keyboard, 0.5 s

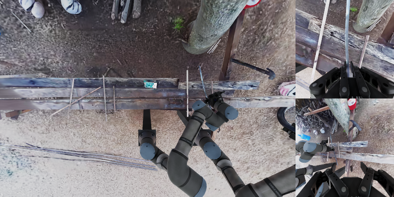R 828 747 -326, -38 87 31, 93 36 12, 88. L 497 1086 -233, -4 100 9, 93 0 37, 18. Camera 1147, 1 98 -21, 100 -1 0

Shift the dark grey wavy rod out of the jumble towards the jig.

L> a16 f4 s2 e4 x18
